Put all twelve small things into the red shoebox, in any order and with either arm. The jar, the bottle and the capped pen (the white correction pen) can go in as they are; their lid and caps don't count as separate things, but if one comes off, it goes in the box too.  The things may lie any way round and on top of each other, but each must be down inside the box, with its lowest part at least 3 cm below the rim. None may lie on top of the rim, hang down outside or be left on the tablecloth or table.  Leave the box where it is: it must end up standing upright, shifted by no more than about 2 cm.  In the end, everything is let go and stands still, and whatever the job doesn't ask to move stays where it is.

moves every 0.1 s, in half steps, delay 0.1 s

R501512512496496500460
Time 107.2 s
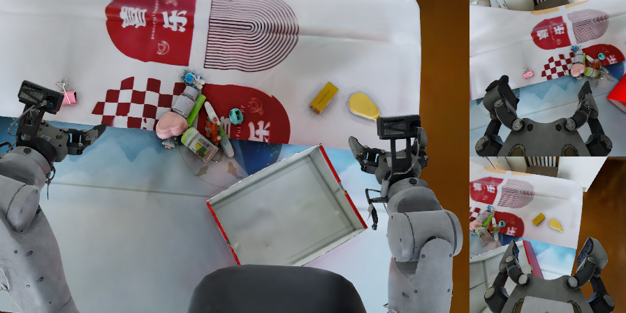C579 R570769316490558581599502510121e576765193 L424767324525561575594502467121e432760209

R500526522492492499460
R503548542480482497469
R504564558471470492488
R511574577467466488500
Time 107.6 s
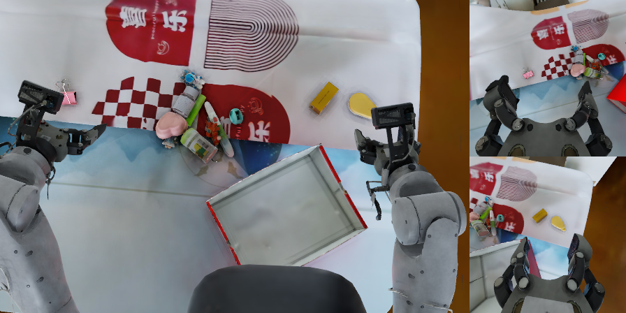C579 R569777321483566573598503521080e579764202 L424767324525561575594502467121e432760209

R512580585465464485500
R512584583465462483500
R512586579467464482500e524428640
R510574559473470482500e512430615
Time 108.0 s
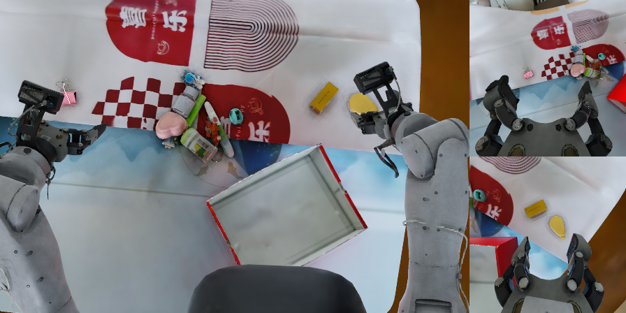C579 R570796336473584548588502547078e585756227 L424767324525561575594502467121e432760209

R511562541477474482500
R506544525487486489500
R499530516
R498518506
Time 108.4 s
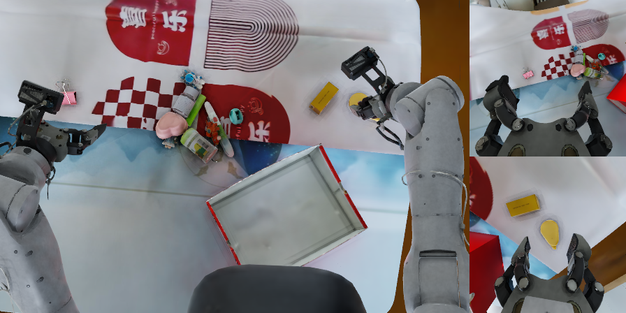C579 R572807343476591533581500559078e586746244 L424767324525561575594502467121e432760209

R498506500
R498498502
R498498502
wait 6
R498506502
R498512502
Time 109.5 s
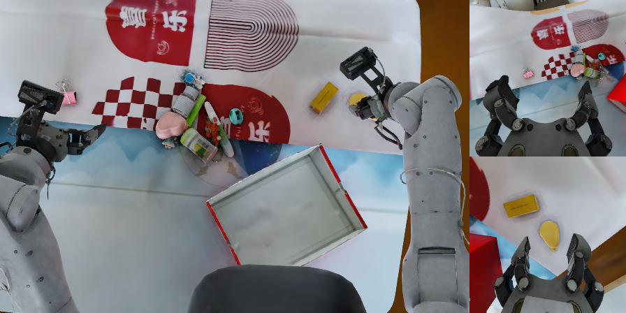C579 R571809343476592532581500559078e585745245 L424767324525561575594502467121e432760209

R500516500
R500516498
R500514498
R500514500
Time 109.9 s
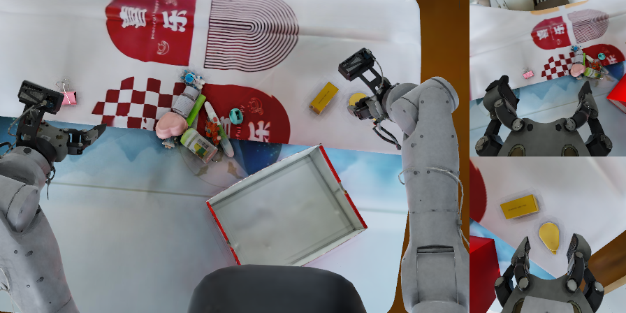C579 R571812344476591533581500559078e585745245 L424767324525561575594502467121e432760209

R500516500
R500516500
R500516498
R500516498
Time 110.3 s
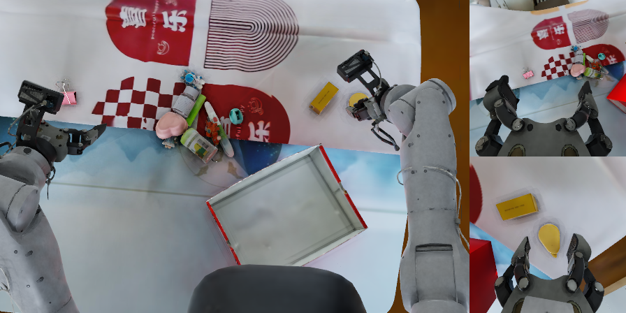C579 R571815344476591532581500559078e584744246 L424767324525561575594502467121e432760209

R500516500
R500516500
R500516500
R500516498
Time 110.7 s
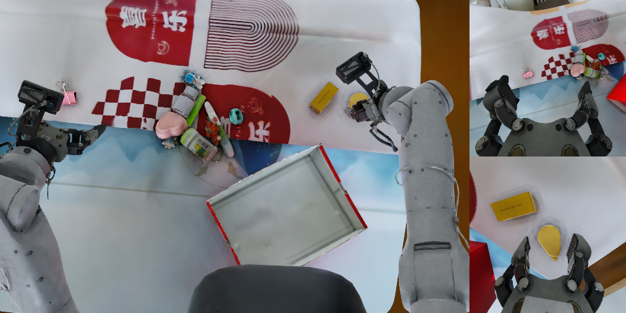C579 R571818344476591533581500559078e584744246 L424767324525561575594502467121e432760209

R500516498
R500512500
R500512500
R502512500
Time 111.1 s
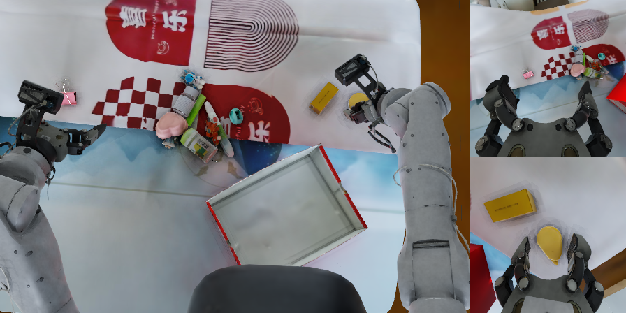C579 R571820344476591532581500559078e583744247 L424767324525561575594502467121e432760209

R502516498
R502516498
R500518498
R500522494
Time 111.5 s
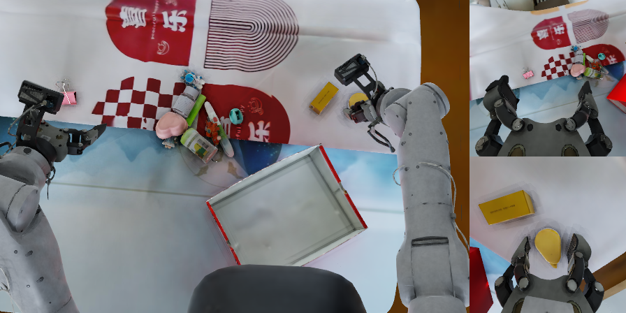C579 R571821345476591534581500559078e583743248 L424767324525561575594502467121e432760209

R500500500500500500500
R500500500
R500504498
R502506498
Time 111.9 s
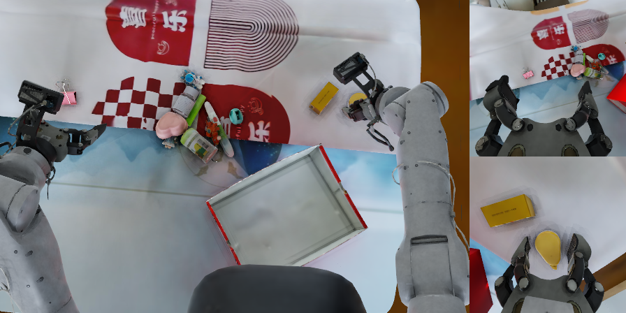C579 R570821346475591534580500559078e582742249 L424767324525561575594502467121e432760209

R502504498
R502504498
R502504496
R502496496
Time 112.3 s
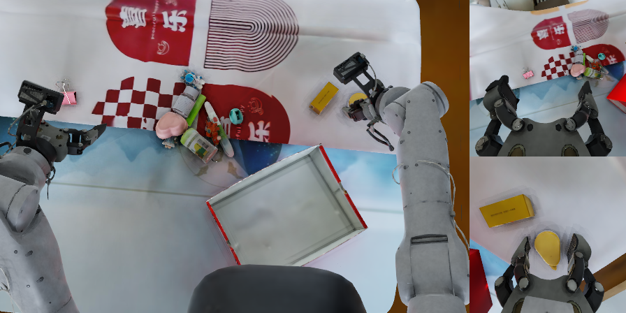C579 R570822346475591534581500559078e582742249 L424767324525561575594502467121e432760209

R502490496496500500500
R502490500498502500460
R502494502500502500460
R500498502500500500460
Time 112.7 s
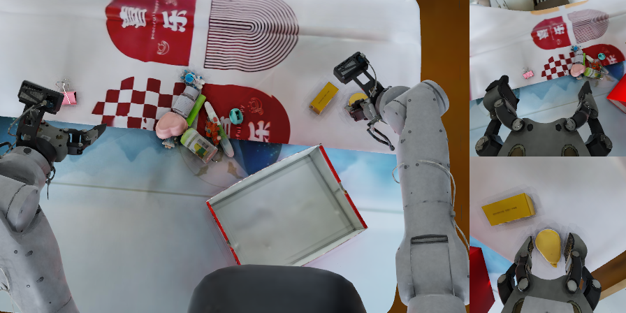C579 R570820345476591533581500559059e582742249 L424767324525561575594502467121e432760209

R502500498500500500460
R502500498500500500460
R502500500500500500460
R502484500
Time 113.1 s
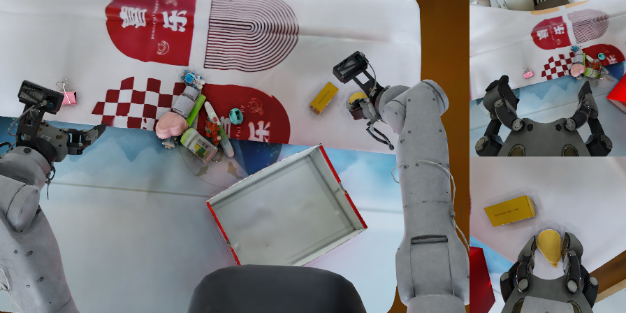C579 R570820346476591533581500559052e582742248 L424767324525561575594502467121e432760209

R502468500
R502444502
R502432502
R502440504
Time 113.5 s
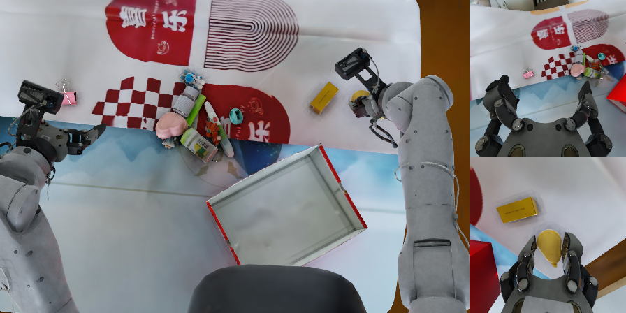C579 R570813345476592532581500559052e583743247 L424767324525561575594502467121e432760209

R502456504
R502480500
R502494500
hold
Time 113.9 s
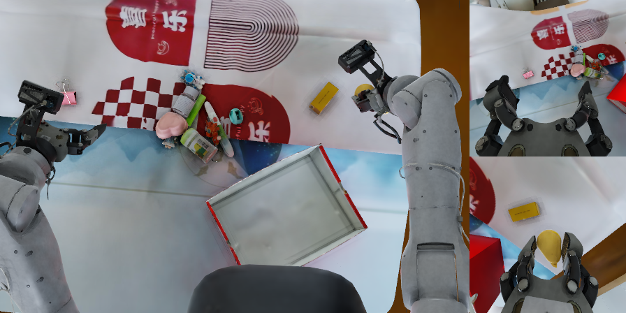C579 R570805346476591533581500559052e584744246 L424767324525561575594502467121e432760209

hold
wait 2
R500480500
R500462498
R491428489502494500490
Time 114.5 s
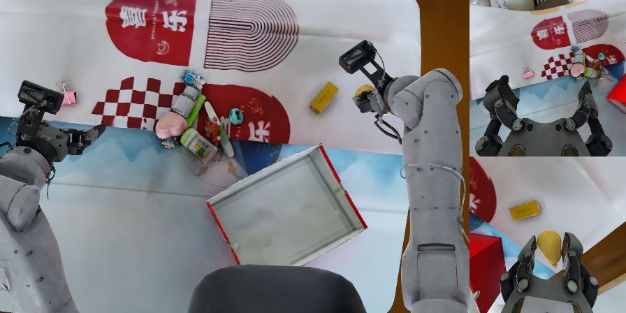C579 R570803345476592532581500559052e585744246 L424767324525561575594502467121e432760209

R486406477500488500490
R469408452502484500490
R457422427504482500490e573502455
R443458400502482500490e601498437
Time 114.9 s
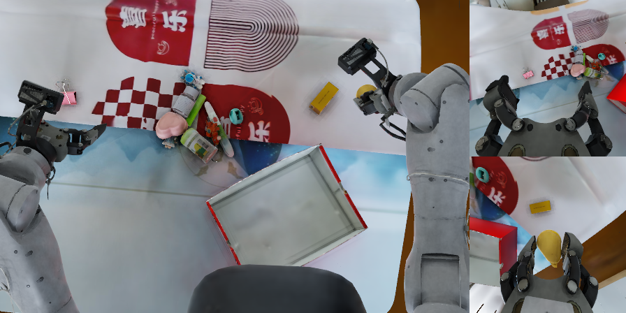C579 R564786337472591530575502566052e588746242 L424767324525561575594502467121e432760209

R454490382501482492490
R445504376500484494490
R437504375500484498490e551504433
R437508375500484498490e546498441
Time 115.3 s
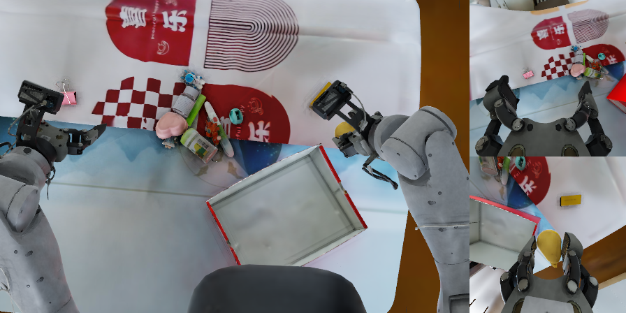C579 R552781315469591528568501573052e602747229 L424767324525561575594502467121e432760209

R439510377500484498490
R440534387500482498490
R443558398500480500490e527494454
R458592419496484500490e527492462
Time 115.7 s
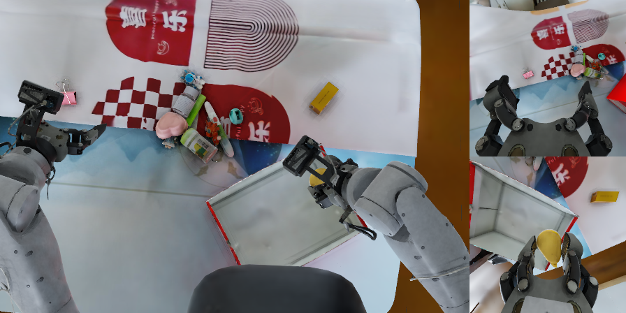C579 R540785292467591525560500580052e609748218 L424767324525561575594502467121e432760209

R478614442498486498490
R490606467498492498490
R497592480
R498566494
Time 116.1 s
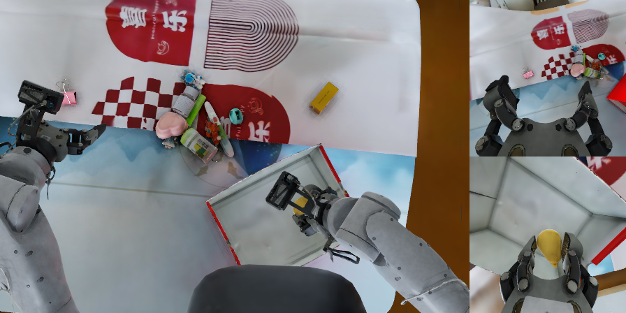C579 R535805283466591522553499585052e611748212 L424767324525561575594502467121e432760209

R496552494
R496536498
R496530498
R496516498498500502514
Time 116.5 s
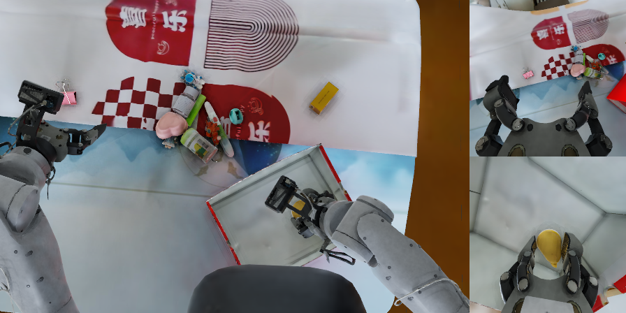C579 R535814282466592522553500585052e609749210 L424767324525561575594502467121e432760209

R496506498498500502513
R496500500500500500511
hold
hold
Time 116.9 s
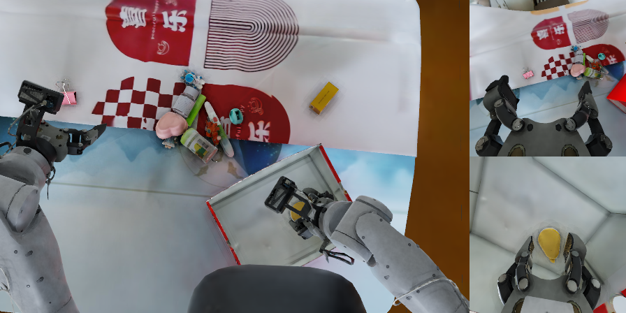C579 R535816282466592521553500585063e609750210 L424767324525561575594502467121e432760209

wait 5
R500482500
R500464500
R501430508502516502494
R507408517502530502494
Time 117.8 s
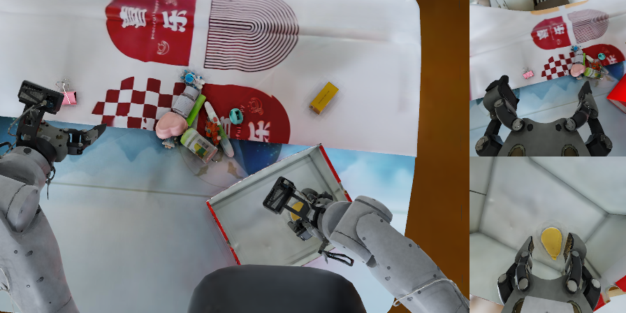C579 R535811281466592521555501583063e609750211 L424767324525561575594502467121e432760209

R504404526502546502500
R505412536500558502500
R502426550502560504500e481502543
R505442565502562504500e484494557
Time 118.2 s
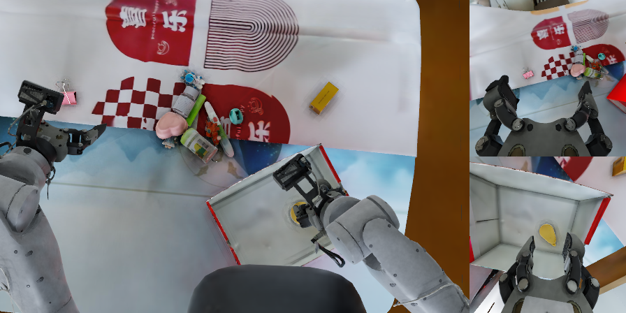C579 R537794287476592531582502557058e607751213 L424767324525561575594502467121e432760209

R514466579502560502500
R516482589502560502500
R519506602502562504500
R522518614502562502500
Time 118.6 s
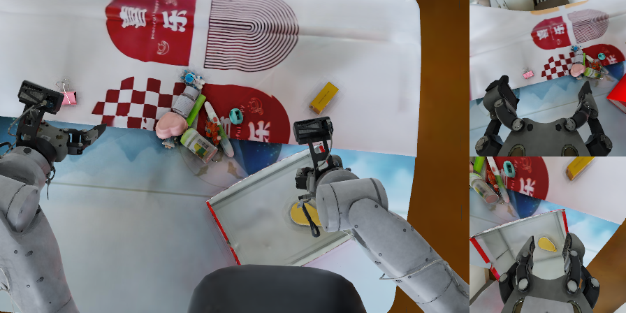C579 R541789303491592539599504514058e600750225 L424767324525561575594502467121e432760209

R524532620500558502500
R521534624502552504500
R523540622502552504500
R524546616500556502500
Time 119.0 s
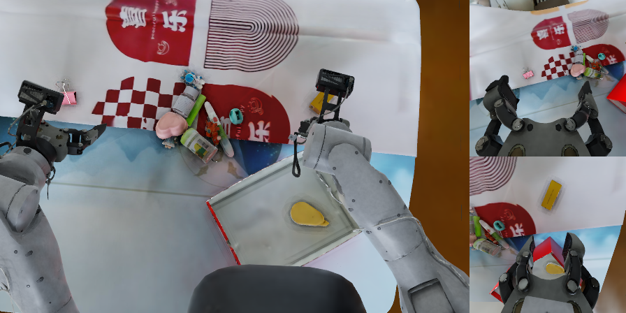C579 R547796327507591541596505473058e585750237 L424767324525561575594502467121e432760209

R516546591500548502500
R507546569500538504500e387476540
R499540540498522504500e412484522
R487538515496508506500
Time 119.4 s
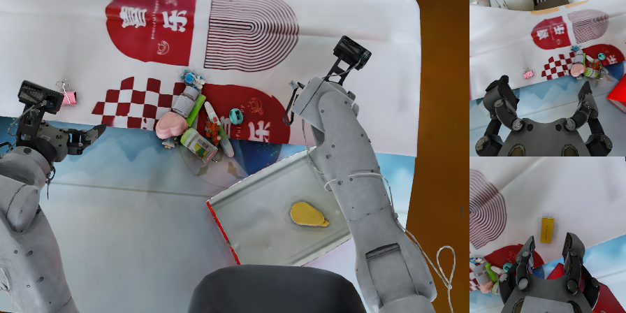C579 R552805345519590538583506445058e567747247 L424767324525561575594502467121e432760209

R493520508
R500506502
hold
hold
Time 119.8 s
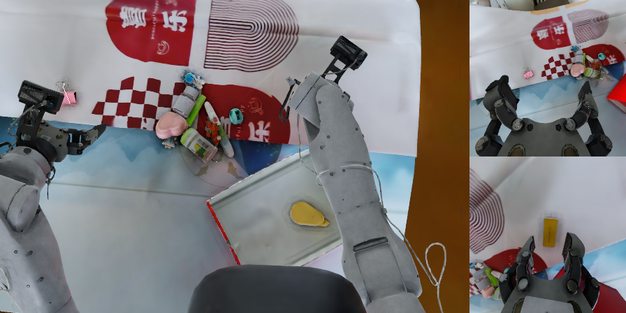C579 R551809346519591536582506443058e561745248 L424767324525561575594502467121e432760209

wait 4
R500512506502504500500
R497524508502510500500
R496536500498510502500
R494538498498508502500
R498532498e472492504
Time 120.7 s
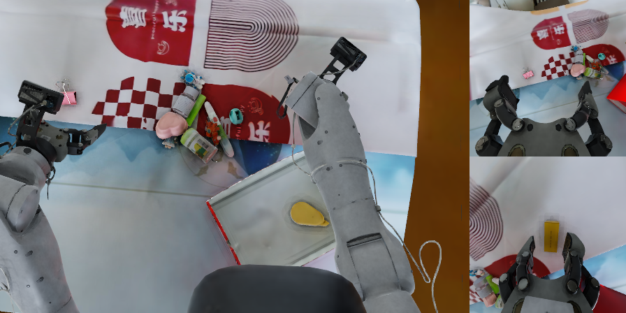C579 R551814348520591537579507439058e558744249 L424767324525561575594502467121e432760209

R496526496e476494502
R492520495
R496516496
R500508498500500500460
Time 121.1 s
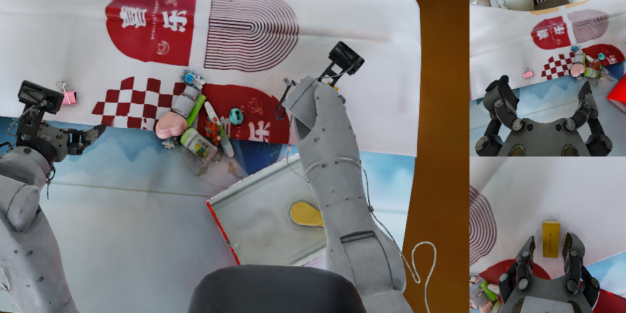C579 R550818348521591536578507438058e554742250 L424767324525561575594502467121e432760209

R500504498500500500460
R500502498500500500460
R500504498498500500473
R500504498498500500476
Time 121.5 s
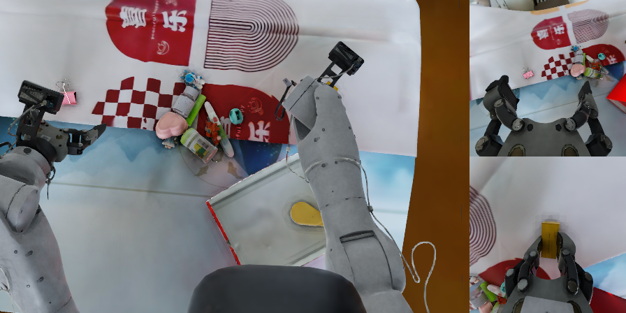C579 R550819348521591536578507438026e554742250 L424767324525561575594502467121e432760209

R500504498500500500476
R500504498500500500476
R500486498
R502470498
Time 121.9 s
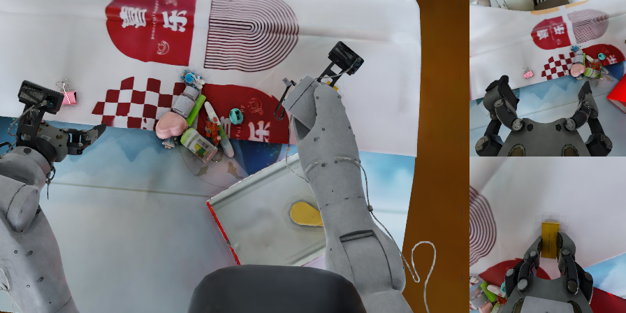C579 R550818347520591536578507438026e554742250 L424767324525561575594502467121e432760209

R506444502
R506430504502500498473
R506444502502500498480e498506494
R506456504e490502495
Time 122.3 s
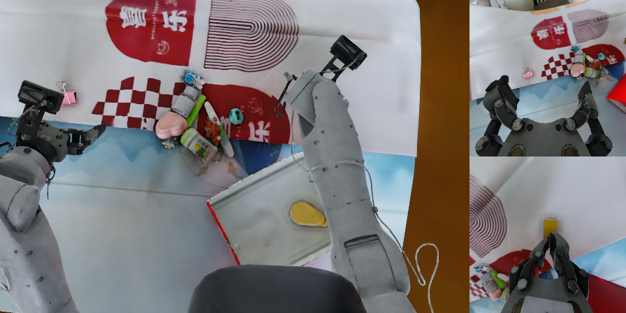C579 R550808347521591536578507438001e556744249 L424767324525561575594502467121e432760209

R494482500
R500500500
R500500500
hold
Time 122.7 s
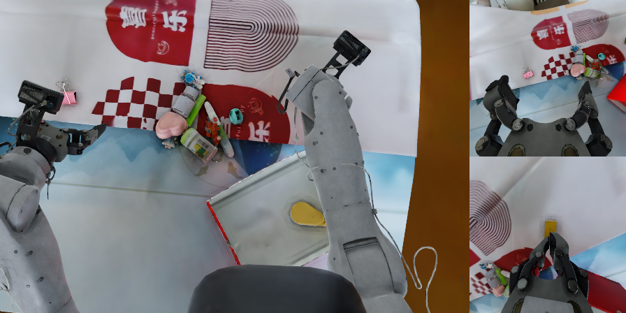C579 R550804347521591536578507438000e555745248 L424767324525561575594502467121e432760209

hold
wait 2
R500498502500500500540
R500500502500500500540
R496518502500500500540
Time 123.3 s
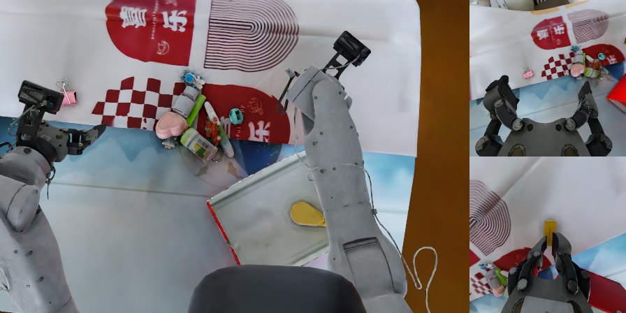C579 R550804347521591536578507438020e555744248 L424767324525561575594502467121e432760209

R492534501498500500529
R492550497498500500516e474488504
R494554500498500500506e473486506
R492550495
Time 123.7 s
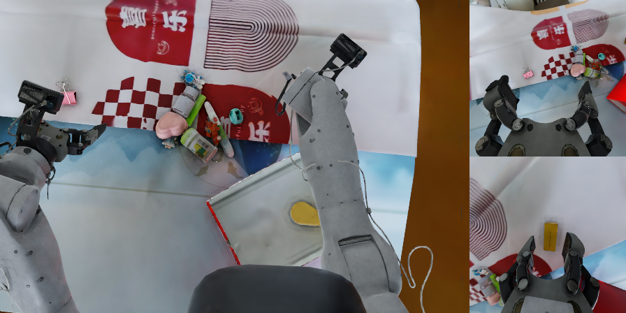C579 R550811348522590536578506438057e552743249 L424767324525561575594502467121e432760209

R494536496
R498522500
R498518500
R498510500500500502460
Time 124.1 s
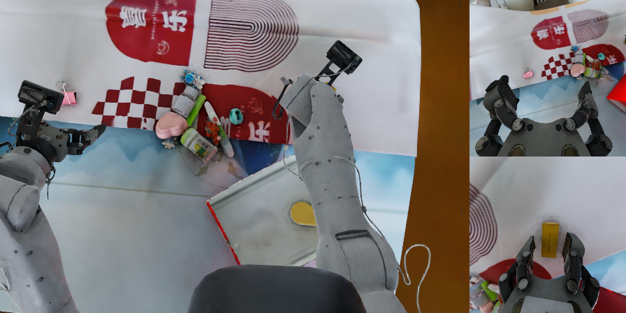C579 R549818348521591535578506437058e550741250 L424767324525561575594502467121e432760209

R500502500500500500460
R500500500500500500460
R500502500500500500473
R500502500500500500476
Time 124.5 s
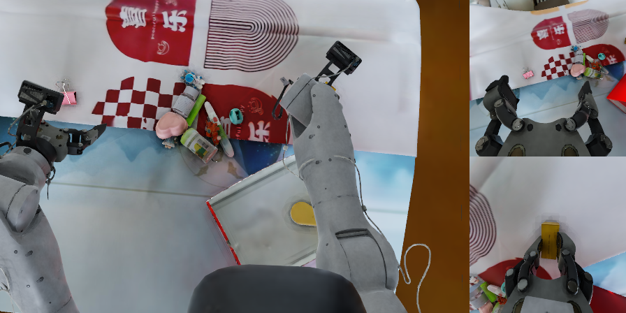C579 R549819348521591535578506437025e550741251 L424767324525561575594502467121e432760209

R500502500500500500476
R500502500500500500476
R500484500
R500468500
R502444502
R506434500
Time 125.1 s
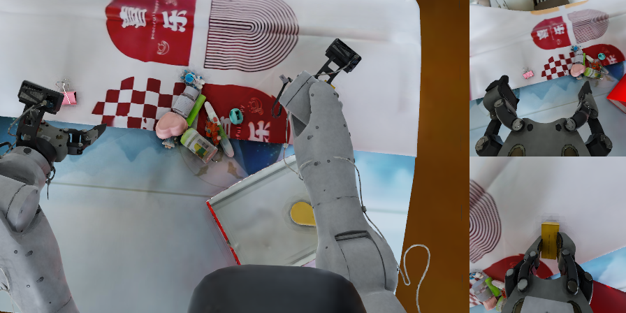C579 R548814347521592535578506438025e550741250 L424767324525561575594502467121e432760209

R506442504
R506458504
R506480500e494504496
R506494500e490502495
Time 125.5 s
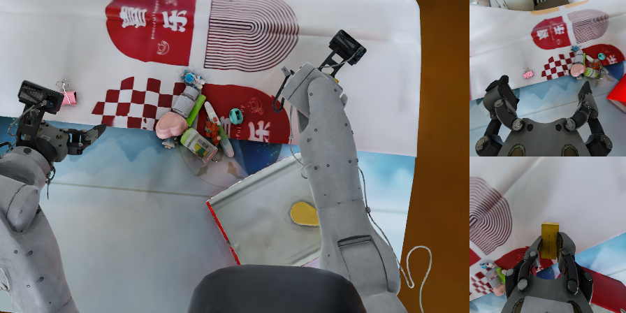C579 R549804348521591535578506438025e552743249 L424767324525561575594502467121e432760209

R496502498
R496502498
hold
hold
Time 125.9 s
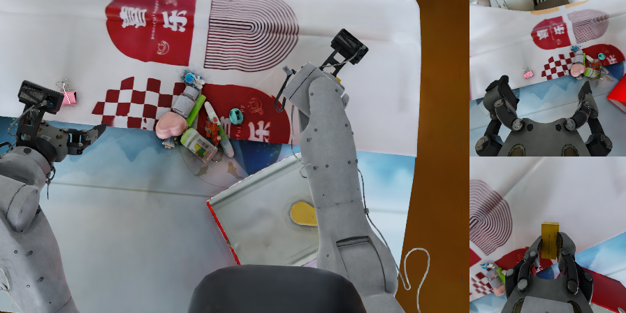C579 R549804348521591535578506437025e551744248 L424767324525561575594502467121e432760209

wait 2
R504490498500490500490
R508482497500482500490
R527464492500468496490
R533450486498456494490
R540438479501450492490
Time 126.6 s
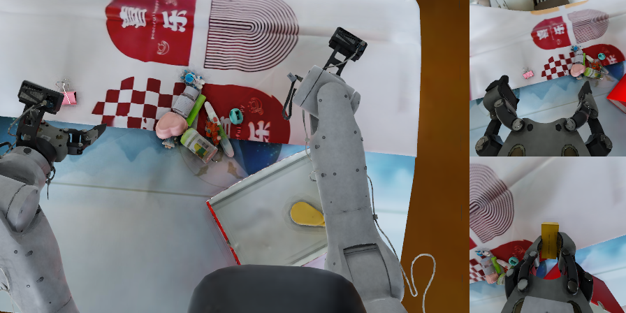C579 R550799346514592537589505454022e555747245 L424767324525561575594502467121e432760209

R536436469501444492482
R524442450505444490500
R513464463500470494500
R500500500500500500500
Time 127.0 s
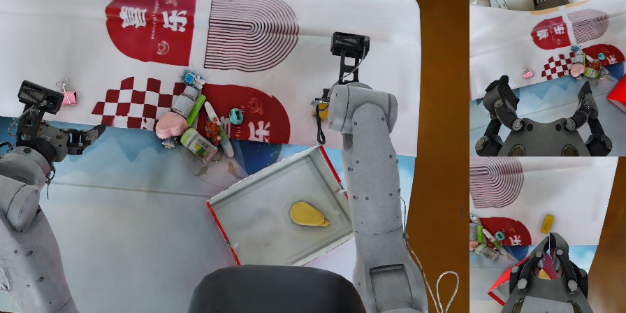C579 R552786339501591541599504490000e568752240 L424767324525561575594502467121e432760209

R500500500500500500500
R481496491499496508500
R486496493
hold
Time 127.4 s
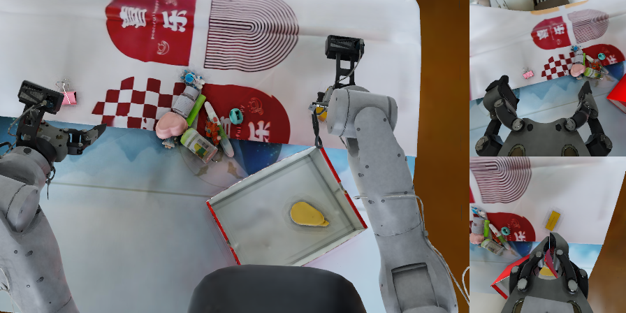C579 R550786338498591541599506492000e577750241 L424767324525561575594502467121e432760209

Re466510494
Re466510494
R490502497
hold
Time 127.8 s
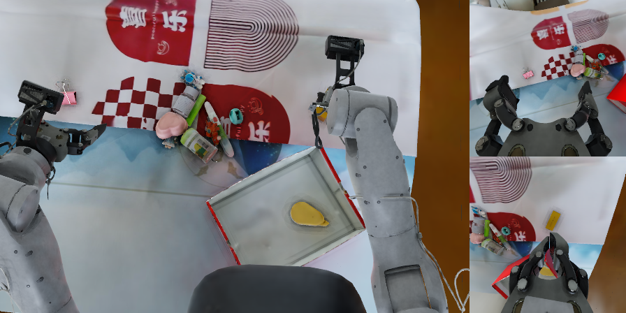C579 R550786338497591541599507492000e574751240 L424767324525561575594502467121e432760209

R508500503
R506500502
hold
hold
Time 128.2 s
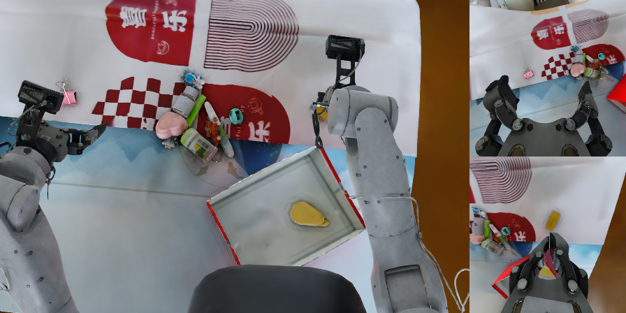C579 R550786338498591542599506492000e574751240 L424767324525561575594502467121e432760209

hold
hold
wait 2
R500508502498490498540
R500518506498482498540
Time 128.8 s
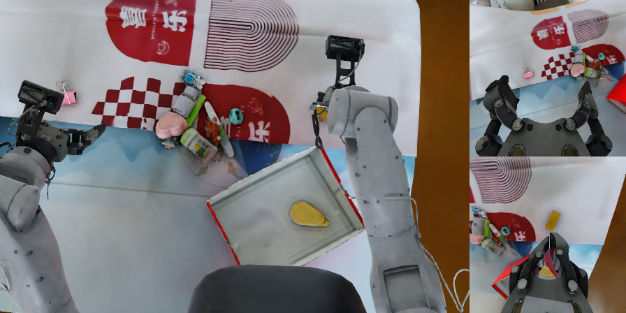C579 R550786338497591541600506493005e574751240 L424767324525561575594502467121e432760209

R503526512498466496540
R507532513496452494540
R511536515497446492540e541474521
R509538515497442492526e540468527
